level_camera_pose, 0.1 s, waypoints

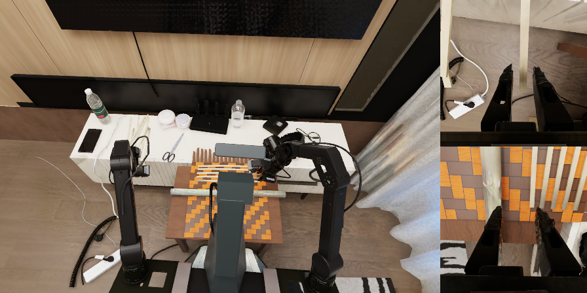R 181 926 475, -38 93 0, 1 0 100, 29. L -379 1043 549, -4 92 38, 100 1 8, 22. Camera 1049, 1 83 56, 100 -1 0
R545731369462593500501500600029 L405761387496592538600501508022

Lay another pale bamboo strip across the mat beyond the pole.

R545731369462593501501500600030 L405761387496592538600501509018
